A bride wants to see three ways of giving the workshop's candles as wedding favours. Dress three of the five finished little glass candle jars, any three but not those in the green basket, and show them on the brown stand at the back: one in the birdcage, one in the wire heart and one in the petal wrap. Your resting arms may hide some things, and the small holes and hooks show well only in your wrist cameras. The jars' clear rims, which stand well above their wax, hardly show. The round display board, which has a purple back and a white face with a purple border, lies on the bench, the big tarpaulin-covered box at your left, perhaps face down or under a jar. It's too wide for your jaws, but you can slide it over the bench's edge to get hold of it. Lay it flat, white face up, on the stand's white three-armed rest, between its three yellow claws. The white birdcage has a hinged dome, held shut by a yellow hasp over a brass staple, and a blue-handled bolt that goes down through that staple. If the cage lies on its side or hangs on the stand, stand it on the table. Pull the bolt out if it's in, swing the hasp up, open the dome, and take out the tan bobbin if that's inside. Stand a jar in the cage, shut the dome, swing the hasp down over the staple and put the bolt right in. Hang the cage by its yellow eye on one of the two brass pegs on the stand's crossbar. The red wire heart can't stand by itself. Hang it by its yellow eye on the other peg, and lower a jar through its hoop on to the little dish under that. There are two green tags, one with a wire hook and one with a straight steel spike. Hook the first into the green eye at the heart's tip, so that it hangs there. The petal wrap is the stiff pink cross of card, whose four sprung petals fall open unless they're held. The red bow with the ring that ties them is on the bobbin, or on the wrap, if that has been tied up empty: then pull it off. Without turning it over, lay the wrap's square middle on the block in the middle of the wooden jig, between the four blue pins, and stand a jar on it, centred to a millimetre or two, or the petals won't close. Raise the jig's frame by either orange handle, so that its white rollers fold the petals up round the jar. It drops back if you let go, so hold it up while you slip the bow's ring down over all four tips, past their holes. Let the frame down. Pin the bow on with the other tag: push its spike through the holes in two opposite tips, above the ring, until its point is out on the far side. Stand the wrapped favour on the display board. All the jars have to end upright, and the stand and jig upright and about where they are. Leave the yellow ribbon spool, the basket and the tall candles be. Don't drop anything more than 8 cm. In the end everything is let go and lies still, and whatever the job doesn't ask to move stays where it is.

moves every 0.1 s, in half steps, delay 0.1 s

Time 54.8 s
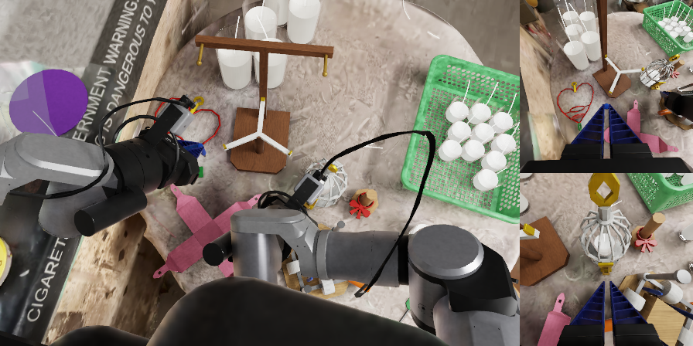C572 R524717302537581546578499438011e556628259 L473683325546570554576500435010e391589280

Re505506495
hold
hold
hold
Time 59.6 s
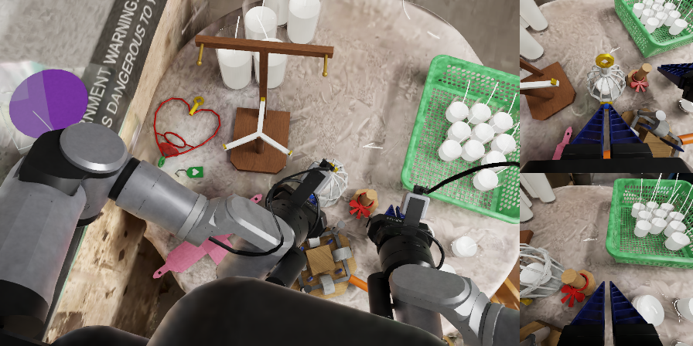C572 R573716304517564575598500478011e601621230 L528707307542573553578501438010e443626291

L498516498
L500510498500500498514
L500506498500500498513
L498502500498500500508
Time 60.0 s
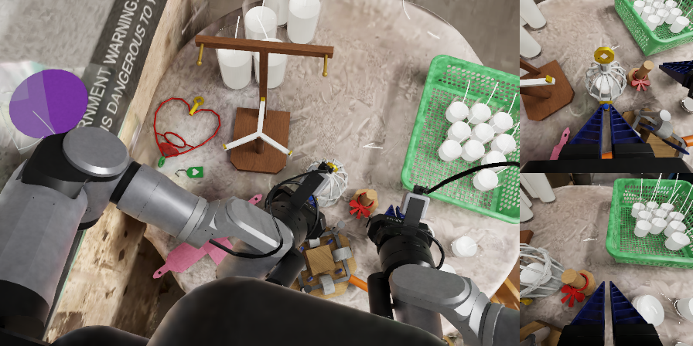C572 R573716304517564575598500478011e601621230 L528709307542573553578500438017e443627290

hold
hold
hold
hold
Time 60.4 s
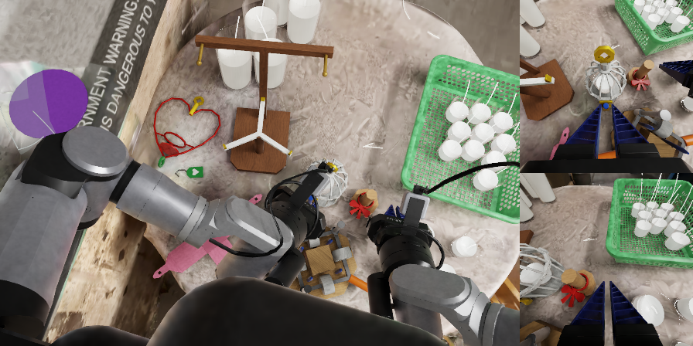C572 R573716304517564575598500478011e601621230 L528710307542574553578500438021e443627291

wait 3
L493472491
L487444482
L509422503500502500529
L528416526496502503529
L537408543498500502517
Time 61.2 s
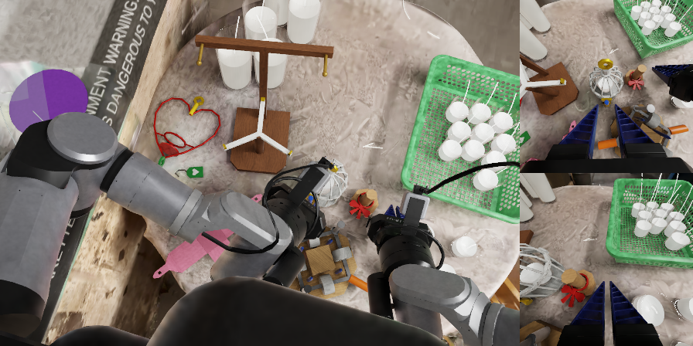C572 R573716304517564575598500478011e601621230 L527699306541575551578500437040e442621294

L537408543498500502500
L522446527
L508478515
hold
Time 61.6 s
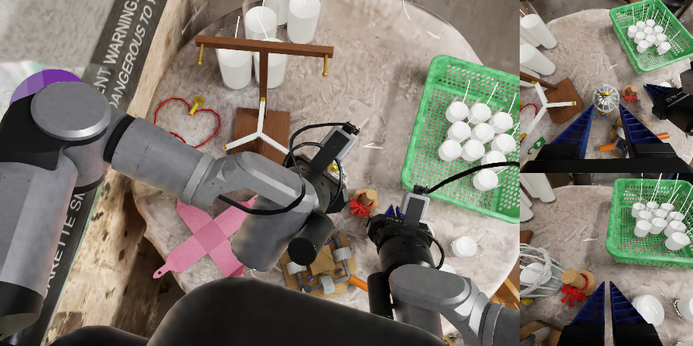C572 R573716304517564575598500478011e601621230 L533685313540576551578500437049e446612297

hold
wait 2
L507518509
L515530518
L515530518
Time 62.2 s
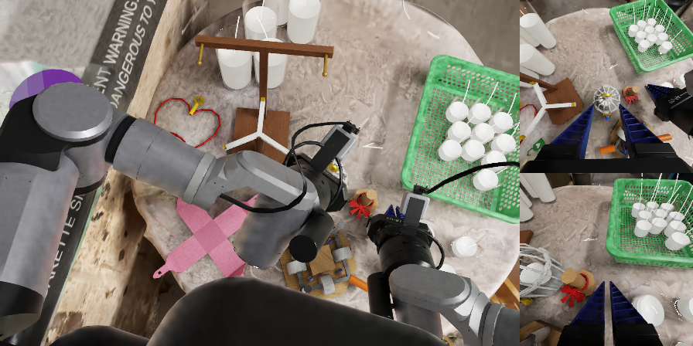C572 R573716304517564575598500478011e601621230 L533687314540576550578501437049e446612297

L508516511
L507514509
L509516509
L509516509
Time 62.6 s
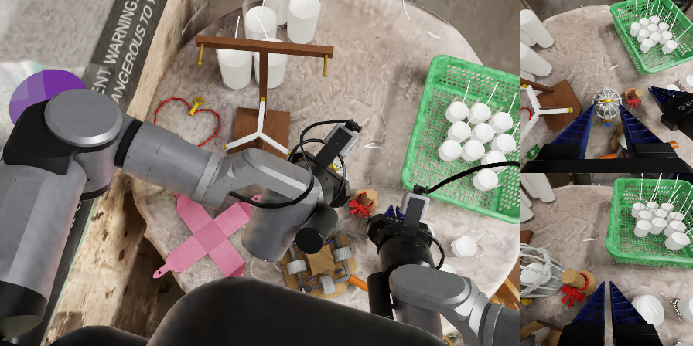C572 R573716304517564575598500478011e601621230 L535691317540577551578501437049e448614296

L507512507
L507510507
L509512507
L509512507
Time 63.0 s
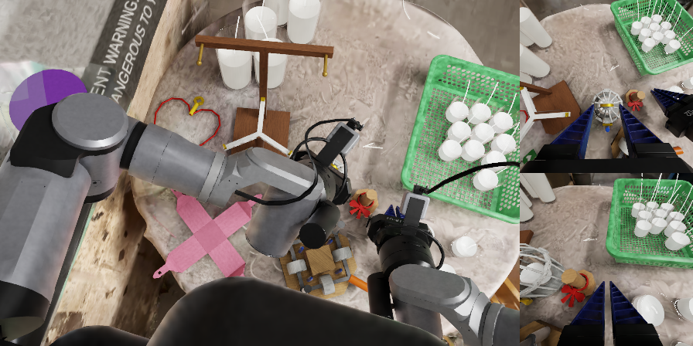C572 R573716304517564575598500478011e601621230 L536694318540577551578501438049e449615296

L507510503
L502504502500500500467
L502502500500500498467
L502500500500500498479
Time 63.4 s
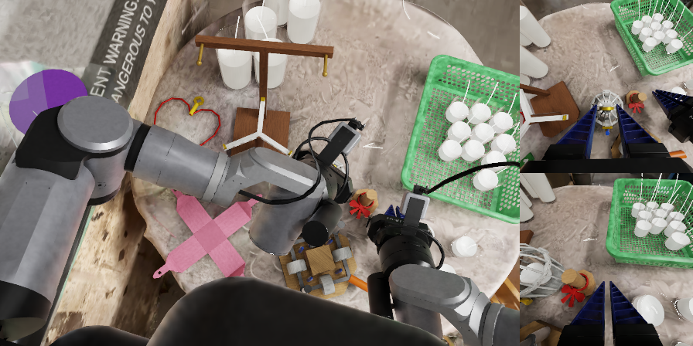C572 R573716304517564575598500478011e601621230 L537695319540577551578501437031e450616295

L500500500500500500492
L500500500500500500492
L500500500500500500492
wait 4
L500454500
L500410500
L505382517502484498490
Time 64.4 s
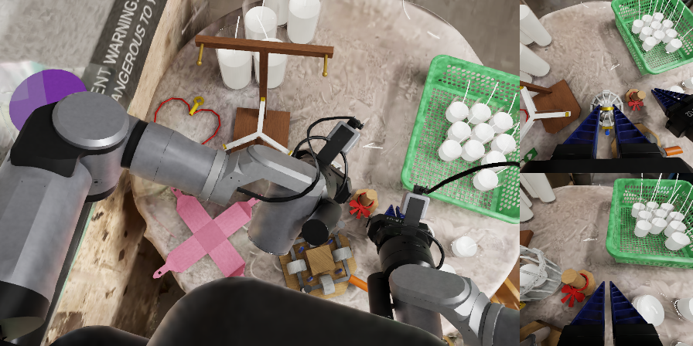C572 R573716304517564575598500478011e601621230 L536691318539577550578501438025e450614296

L500386524502468498490
L500410524502470498490
L501432520502478498490
L495444521502478498490
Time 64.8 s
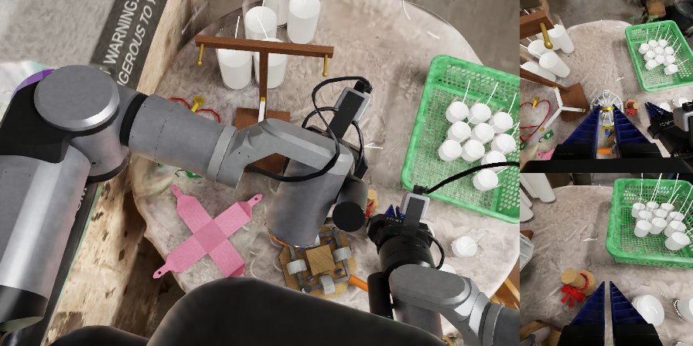C572 R573716304517564575598500478011e601621230 L535671323529577557589501454025e453604298

L497444523502478498490
L492446538502472498490
L483448557502466498490
L482466555502472500490
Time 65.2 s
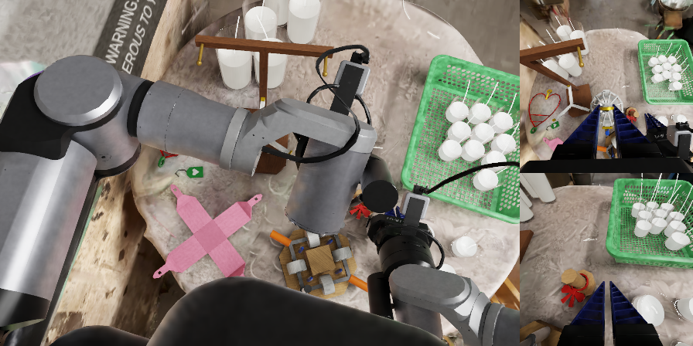C572 R573716304517564575598500478011e601621230 L532661329518577561596501471025e456600298

L488484540502482500490
L492496528500488500490
L494496525500490498490
L495494521500492498490
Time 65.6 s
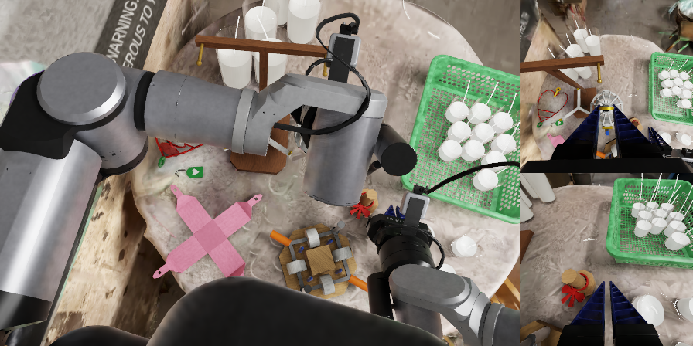C572 R573716304517564575598500478011e601621230 L529659337510577564599501484025e458598298

L497496517500494500490
L498496514502494500490
L498496512502494500490e506486499
L496496515502494500490e504484499
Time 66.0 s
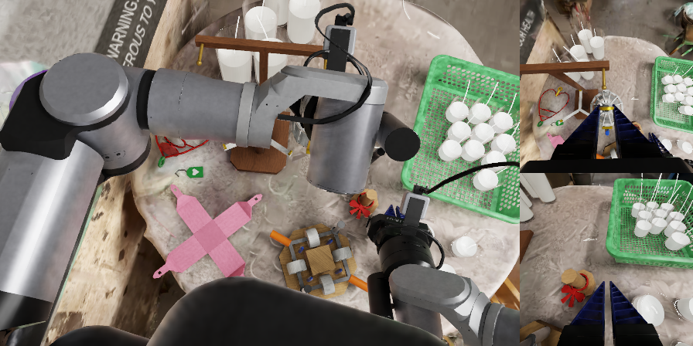C572 R573716304517564575598500478011e601621230 L528659340507577564599501488025e459598298

L496494515
L498494511
L501496504
L501496504
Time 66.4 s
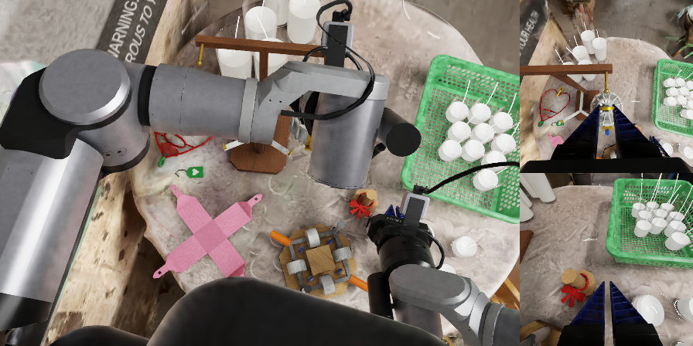C572 R573716304517564575598500478011e601621230 L528659342505576564600501491025e460596298

L500496502
L500496502
L502496502
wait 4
L502498516
L505498532
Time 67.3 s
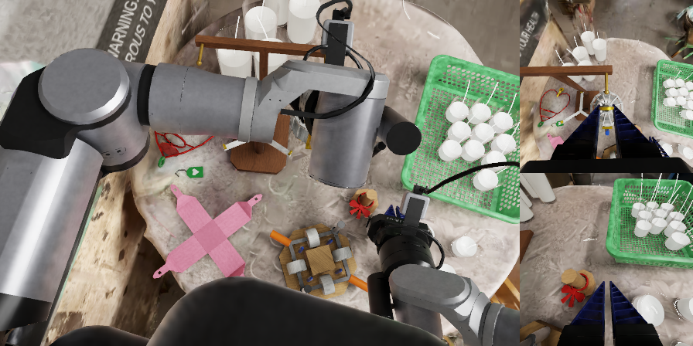C572 R573716304517564575598500478011e601621230 L528658343506576565600501490025e460596298

L504500524
L502502516
L503502518
L502500514
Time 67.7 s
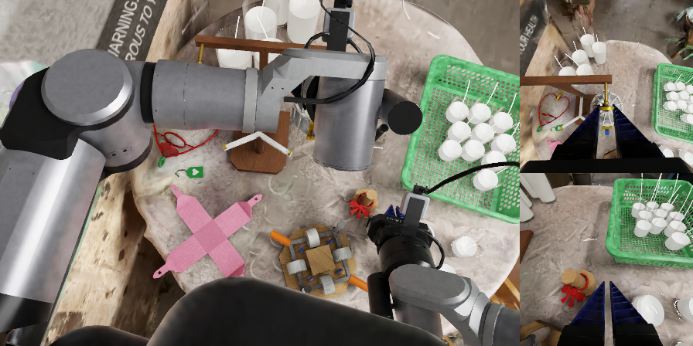C572 R573716304517564575598500478011e601621230 L528658348506576565600501490025e460596297

L502500512
L504500512
L502502514
L503502506
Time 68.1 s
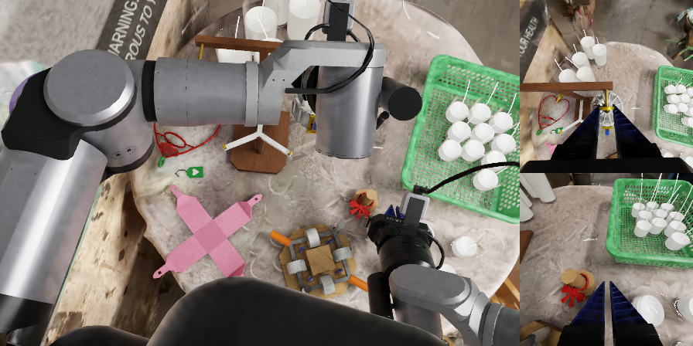C572 R573716304517564575598500478011e601621230 L529658351505576565600501491025e461596297

L501502508
L502504510
L502504512
L501504508
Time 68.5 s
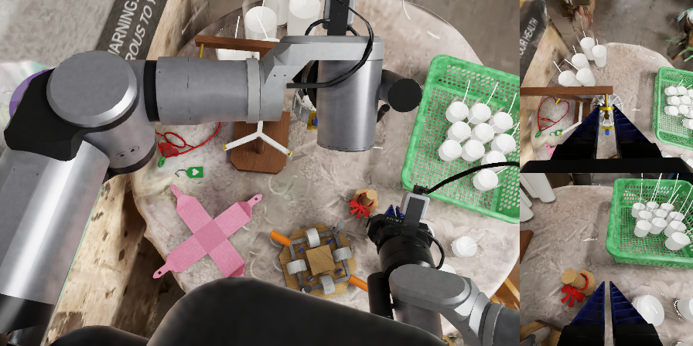C572 R573716304517564575598500478011e601621230 L529658353506576565600501491025e462596297

L500504502
hold
L502502498
L502502498
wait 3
L500502500498500500521
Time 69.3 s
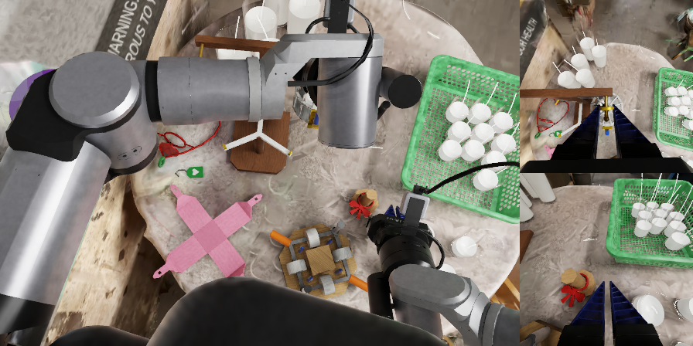C572 R573716304517564575598500478011e601621230 L529658353506576565600501491025e462596297

L500502500500500500521
L500500500500500500515
hold
hold
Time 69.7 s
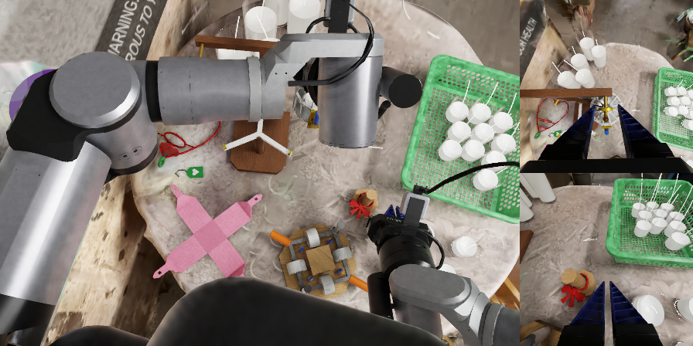C572 R573716304517564575598500478011e601621230 L529658353506576565600501490044e462596297

hold
hold
L496490476
L495480454
L499472445
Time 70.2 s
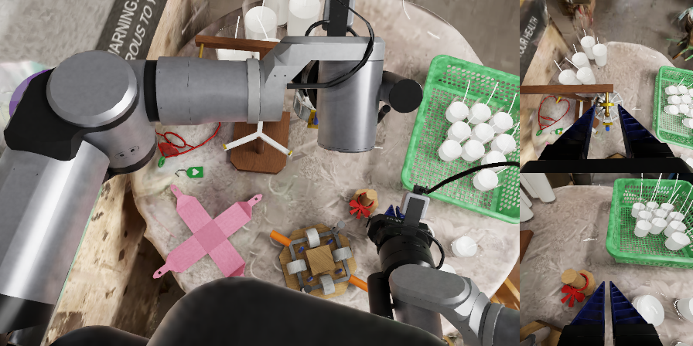C572 R573716304517564575598500478011e601621230 L528658350505576564600501491044e461596297

L498472446
L469482468502498498500
L440492491
L423500502502496498500
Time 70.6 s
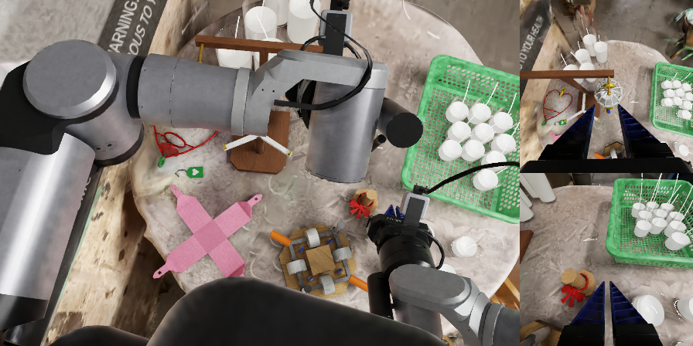C572 R573716304517564575598500478011e601621230 L524653342505576565600500491044e457593299

L455500499
L455500497502498498500
L441498499e442482505
L425500502502496498500e432478503
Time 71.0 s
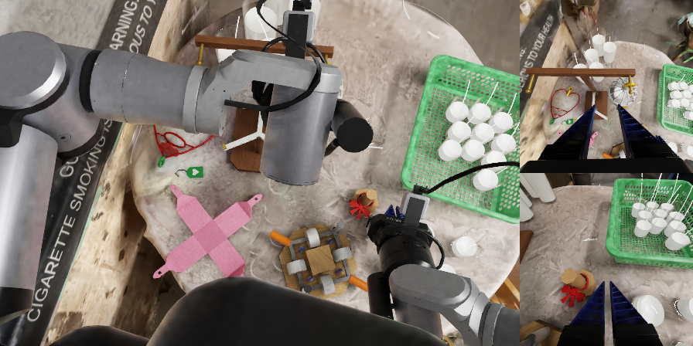C572 R573716304517564575598500478011e601621230 L513653342505575566600499493044e445593300

L455500499
L455502497502498500536
L439500499502496498536
L423500500502494498523
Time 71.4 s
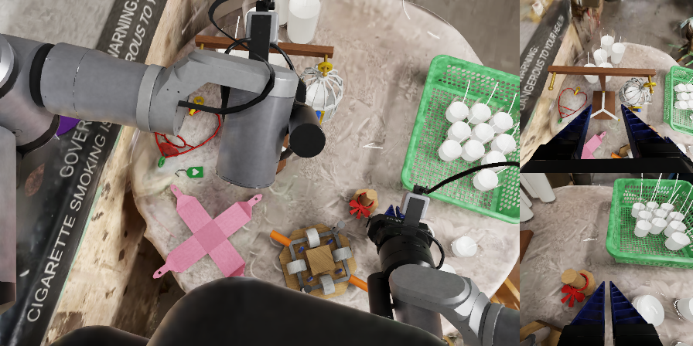C572 R573716304517564575598500478011e601621230 L501653342505574567600498496066e434590300

L455500499500498498505
L457500499500498498500
L441498499
L425500500502496498500
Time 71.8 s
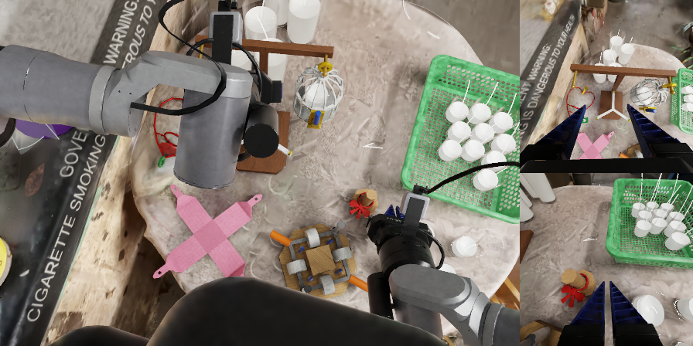C572 R573716304517564575598500478011e601621230 L489653343504574567600496498079e423589298

L457500499
L455500499502498500500
L441498499504496497500
L425500500502494498500
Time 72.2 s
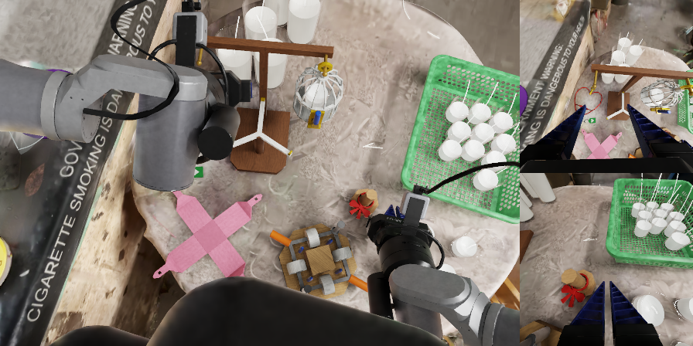C572 R573716304517564575598500478011e601621230 L478653343503573568600495500079e412587295

L455502497
L455500499
L441498499502498498500
L429498501504496497500
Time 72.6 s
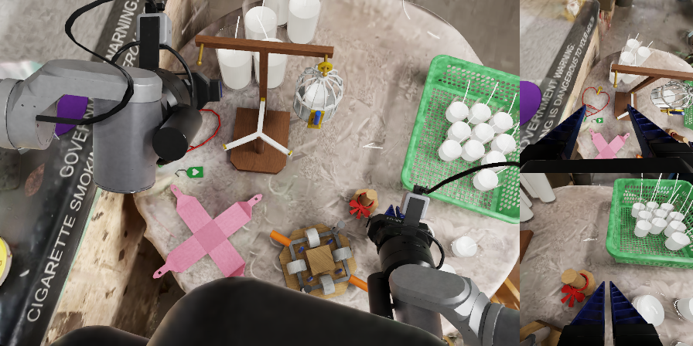C572 R573716304517564575598500478011e601621230 L466653343503573569600494502079e402584289

L455500497
L461502498500498500500
L464500500
L464500500502496500500
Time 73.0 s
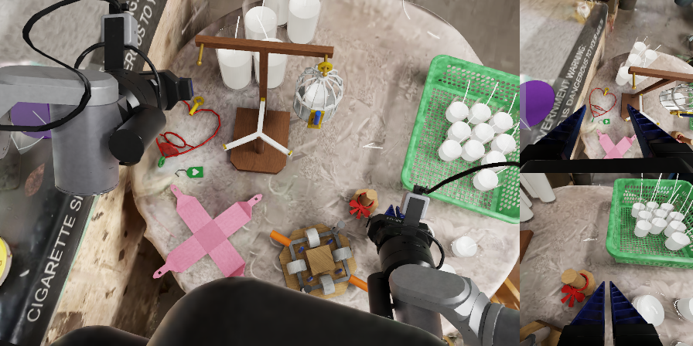C572 R573716304517564575598500478011e601621230 L456652343503572570600493503079e394581282

L471500498
L477502497
L480500499
L484502499
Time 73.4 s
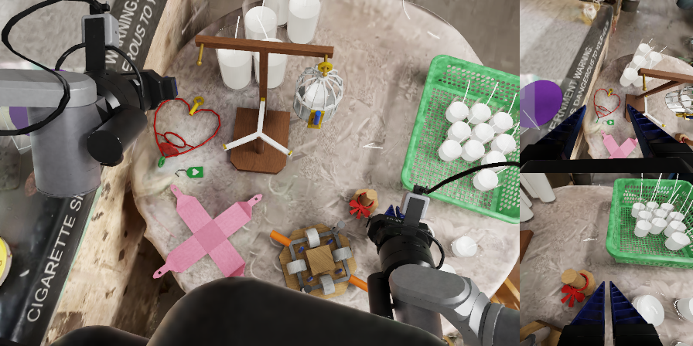C572 R573716304517564575598500478011e601621230 L451652343502571570600493505079e390579278

L484502499
L484500499
L484500501500498498500
L490500500
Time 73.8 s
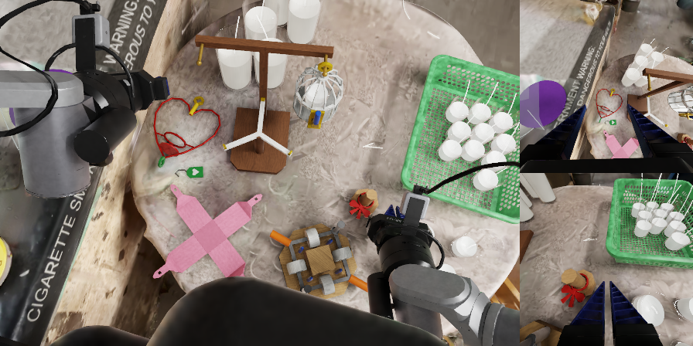C572 R573716304517564575598500478011e601621230 L448652343502571570600492505079e388578276

L496502499
hold
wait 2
L502500500e500502500
L511498502502504502500e503506504
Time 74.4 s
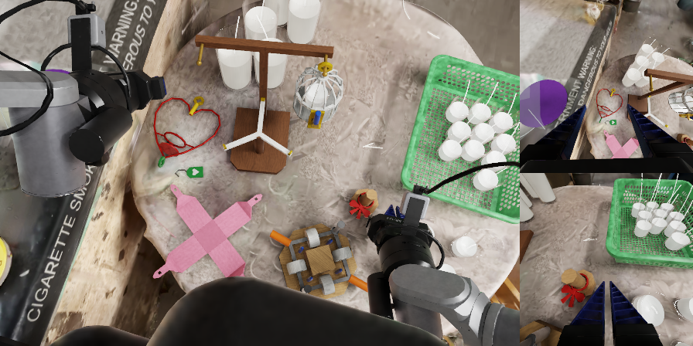C572 R573716304517564575598500478011e601621230 L447652343502571570599492506079e388578275

L523496506502510502500e506510509
L536496511502514502500e506516513
L547492513502516500500e509524517
L555490516502518500500e511532519
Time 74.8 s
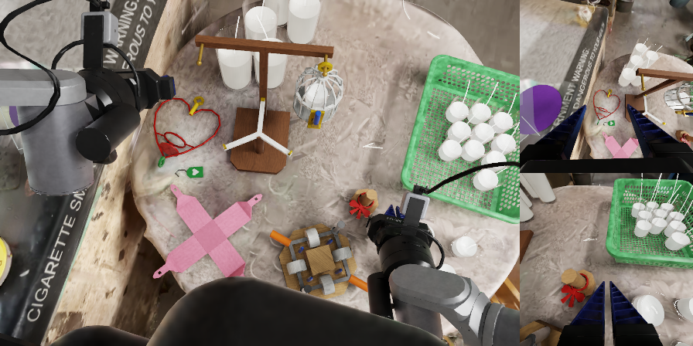C572 R573716304517564575598500478011e601621230 L453652344507570571600493498079e389580277

L557488517504518497500e511538519
L562486519506520497500e511544517
L560482521505520495500e510552515
L556480522505518493500e510558511
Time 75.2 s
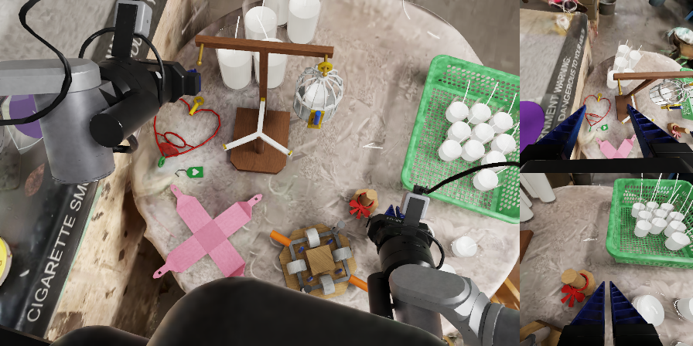C572 R573716304517564575598500478011e601621230 L465649347518568571598492483079e391589280

L546478525505514491500e509564505
L533478529504510489500e508568499
L515476534506506489500e507572491
L496480539506502489500e503576483
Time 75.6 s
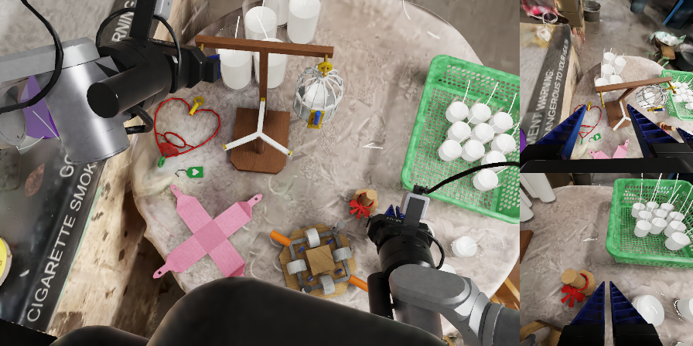C572 R573716304517564575598500478011e601621230 L475644353530564571595487471079e393602281

L472484543504498489500e502576475
L446492545502492489500e501576465
L422500543502486489500e499574458
L397512539500482490500e498572448
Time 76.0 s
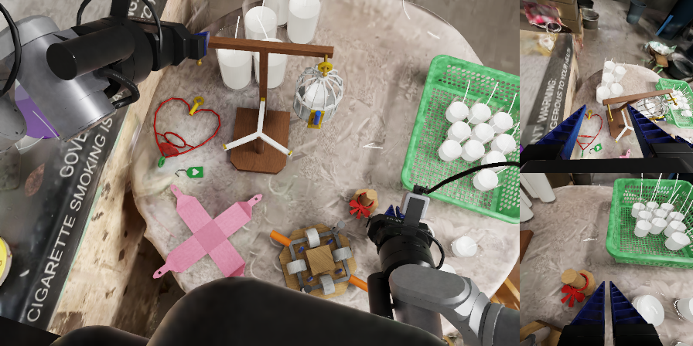C572 R573716304517564575598500478011e601621230 L468642361533559574594482472079e394617275

L374524534499478492500e497566442
L356536523497476494500e498560438
L343546508496474499500e498556434
L335554494494472499500e499548431
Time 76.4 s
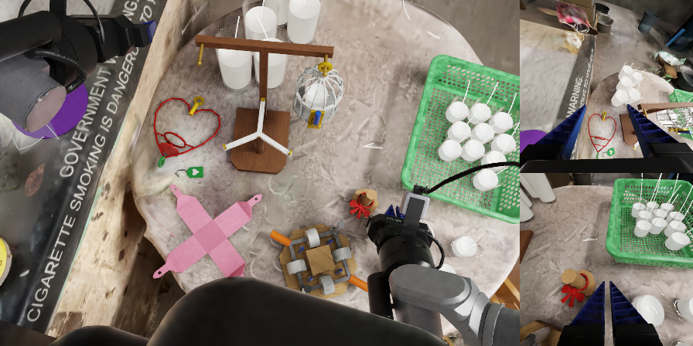C572 R573716304517564575598500478011e601621230 L443647367525558578596478485079e393631264

L335558479494474501500e499542431
L337558467492474501500e502534433
L347556455492474501500e502528437
L362552449492476503500e503522443
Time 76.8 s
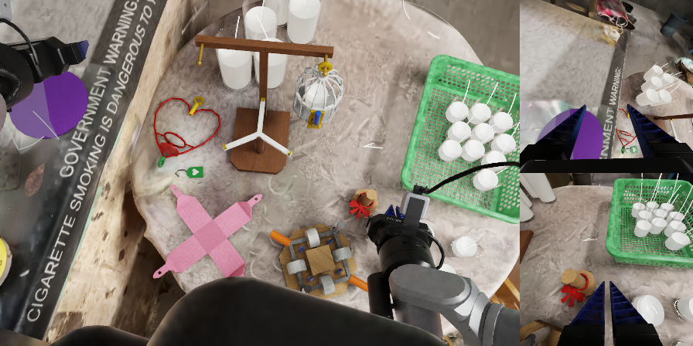C572 R573716304517564575598500478011e601621230 L410658362510561578598479504079e393639250

L382548448492480503500e502516451
L403538452492484503500e502510461
L429526463494488503500e502506471
L460516476496494503500e501504484
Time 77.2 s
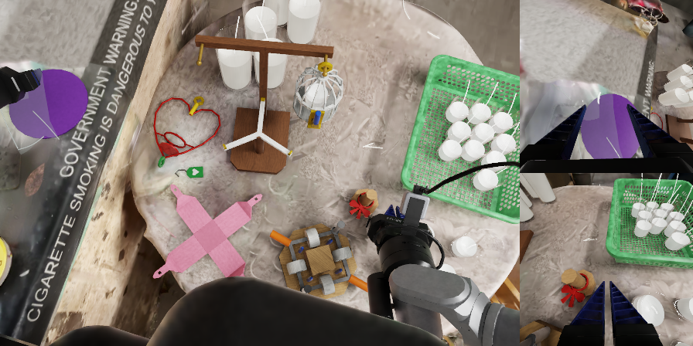C572 R573716304517564575598500478011e601621230 L388667353499565576597482517079e394642241

L484508490e501502494
L495502497
hold
hold
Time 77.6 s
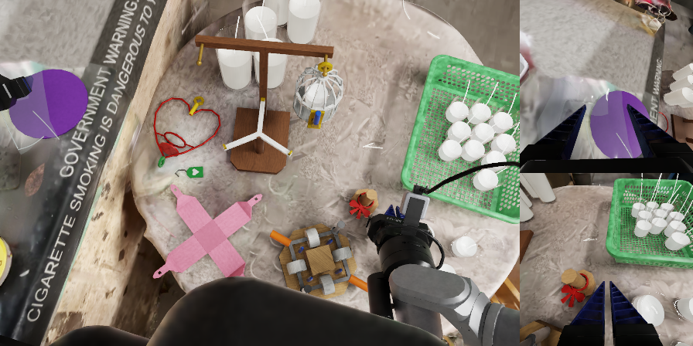C572 R573716304517564575598500478011e601621230 L385668351497566575597483519079e394643239

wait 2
L498518498
L500538500
L502550498
L504548497
L504532497
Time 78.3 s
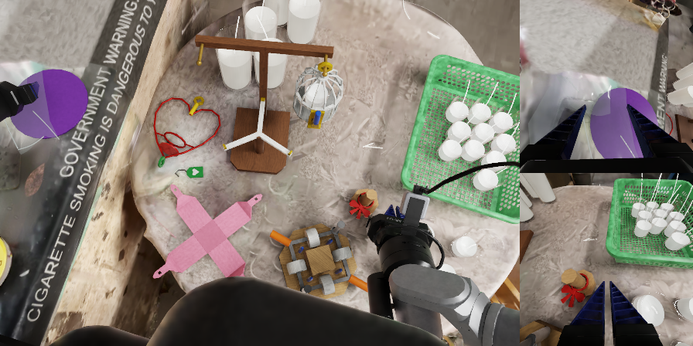C572 R573716304517564575598500478011e601621230 L385675351497566575597483519079e396645238

L508518499
L522506499
L538502498
L548502498
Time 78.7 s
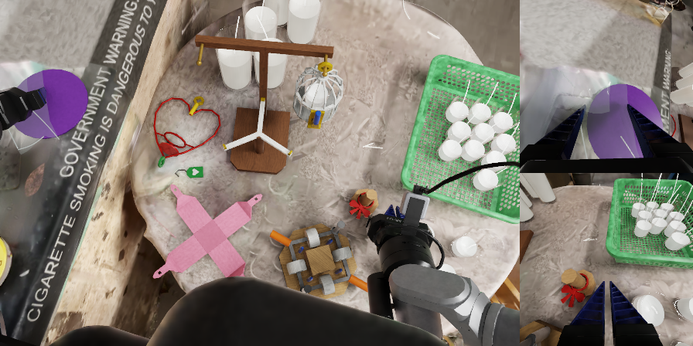C572 R573716304517564575598500478011e601621230 L387678350496566575597484519079e398646237

L550502498
L550502496
L550502496
L548502496
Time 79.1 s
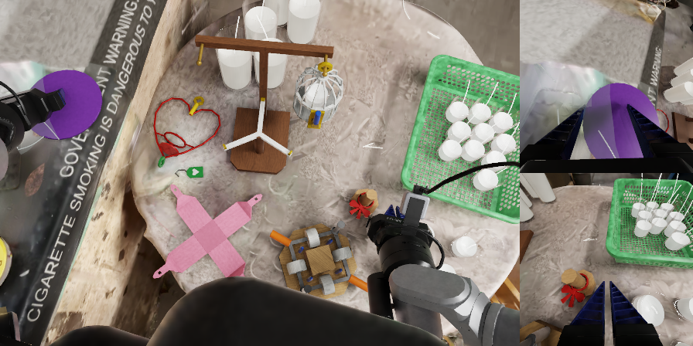C572 R573716304517564575598500478011e601621230 L396678350496566575597484519079e402649237

L550502498
L550502498
L550502496
L542500497
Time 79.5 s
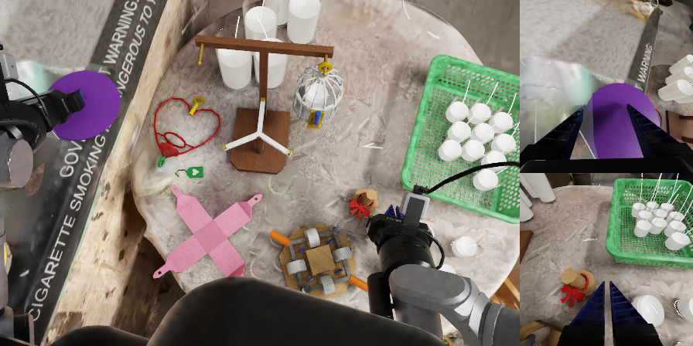C572 R573716304517564575598500478011e601621230 L405678349496566575597484519079e406651237

L534502499
L520476499
L510452498
L509446494502502514500
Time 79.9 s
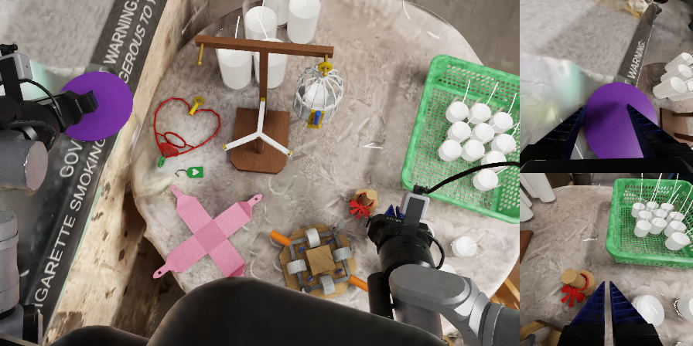C572 R573716304517564575598500478011e601621230 L410675348497567574597483519079e408652238

L516458485501504530500
L527468481499506535500
L528468483501506532500
L527474481501506530500
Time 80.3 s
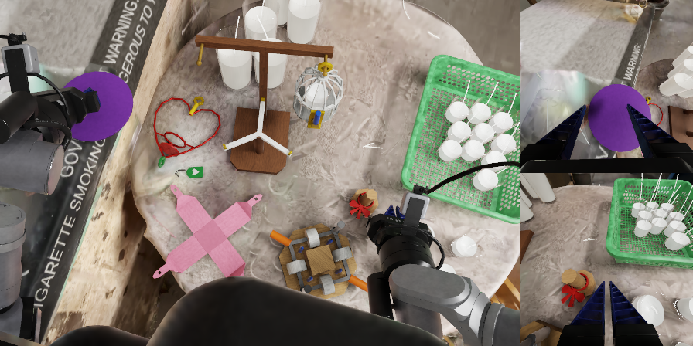C572 R573716304517564575598500478011e601621230 L412667345484565575598503518079e406651241

L525478482499506531500
L529482479499506533460
L531484477499508535460
L536490472498508537464
